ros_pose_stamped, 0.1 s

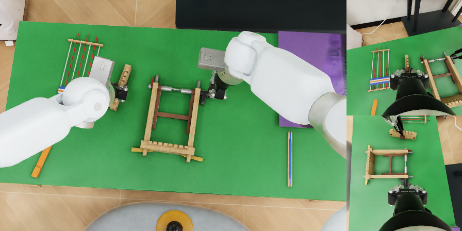R 563 -70 277, -1 20 -98, 100 -6 -2, 16. L 558 181 289, 42 -10 -90, -23 -97 0, 19. Camera 172 -2 1461, 26 2 -97, 9 -100 0
right_pose: {position: {x: 0.5626, y: -0.0702, z: 0.2766}, orientation: {x: -0.724, y: -0.683, z: -0.064, w: 0.077}}
right_gripper: {position: 0.0159}
left_pose: {position: {x: 0.5580, y: 0.1806, z: 0.2887}, orientation: {x: 0.970, y: -0.110, z: 0.217, w: 0.026}}
left_gripper: {position: 0.0194}

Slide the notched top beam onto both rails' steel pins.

right_pose: {position: {x: 0.5623, y: -0.0701, z: 0.2766}, orientation: {x: -0.723, y: -0.683, z: -0.064, w: 0.078}}
right_gripper: {position: 0.0000}
left_pose: {position: {x: 0.5581, y: 0.1808, z: 0.2886}, orientation: {x: 0.969, y: -0.112, z: 0.217, w: 0.025}}
left_gripper: {position: 0.0000}
